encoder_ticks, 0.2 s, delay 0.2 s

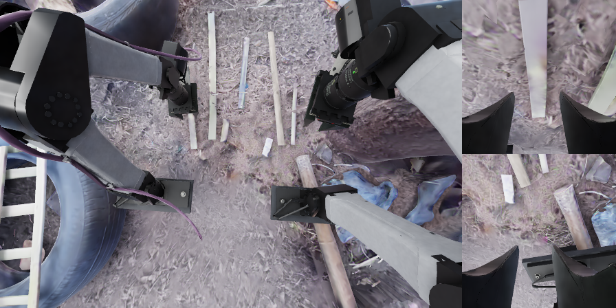R joints 10 75 59 -67 3 24, 197 -190 230, 13 -4 -99, -23 -97 1, 36. L joints -9 111 49 -20 -2 -17, 276 181 42, 14 1 -99, 14 -99 1, 50. Camera 45 -15 639, 16 5 -99, 6 -100 -4
2165,2902,2720,1285,2087,2318,36,1943,3313,2602,1821,2026,1850,50

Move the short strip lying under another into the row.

2165,2902,2720,1285,2087,2318,37,1940,3357,2578,1878,2019,1844,50
